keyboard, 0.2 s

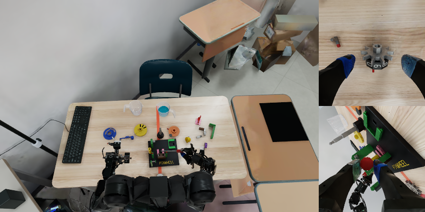R 116 1153 344, -68 51 54, 10 78 -61, 18. L -264 1198 324, 0 94 34, 100 0 -2, 72. Camera 1242, -1 87 50, 100 2 0

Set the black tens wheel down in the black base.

R> x14 L> a1 f3 w1
